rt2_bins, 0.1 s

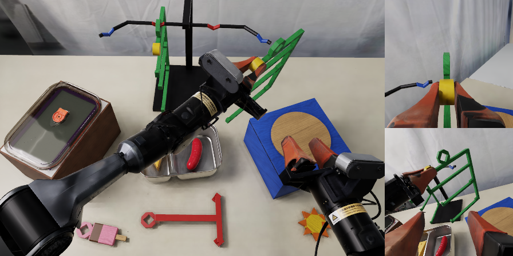R 256 -218 318, 95 26 -17, 16 -89 -43, 59. L 418 -145 342, 68 -73 1, -72 -68 -14, 16. Camera -20 -20 849, 50 0 -86, 1 -100 0

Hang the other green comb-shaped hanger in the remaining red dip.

0 122 126 130 119 125 129 109 134 125 119 124 133 129 252
